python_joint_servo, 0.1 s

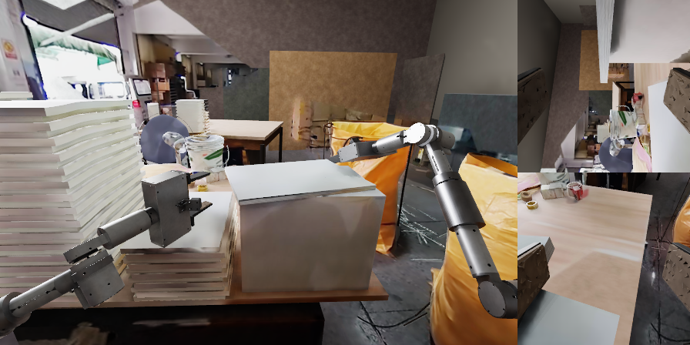R joints 160 -81 -64 -58 25 69 -19, 922 -298 326, 84 30 -45, 34 -94 0, 78. L joints 54 78 -59 -112 16 43 32, 670 147 312, 87 -49 0, -1 0 -100, 78. Torso joints 114. Base. Camera 69 2 565, 95 0 -32, 0 -100 0
right.servo_j([2.791, -1.414, -1.113, -1.020, 0.434, 1.210, -0.323])
right.gripper.move(0.078)
left.servo_j([0.946, 1.369, -1.021, -1.960, 0.271, 0.754, 0.556])
left.gripper.move(0.078)
torso.move(0.114)
base.move(0.000, 0.000, 0.000)

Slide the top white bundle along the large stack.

right.servo_j([2.836, -1.417, -1.113, -0.932, 0.476, 1.185, -0.396])
